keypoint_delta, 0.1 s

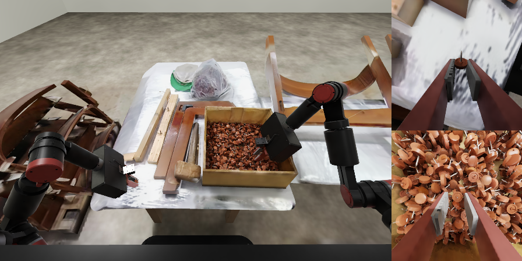R 227 530 364, -33 94 0, 1 0 100, 21. L -225 564 276, 35 93 13, 35 0 -94, 14. Base. Head 0 47. Camera 580, -1 73 68, 100 1 0

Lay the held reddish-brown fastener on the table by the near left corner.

R500500501499500507499500498 L500500500495500513505500487 B500500500
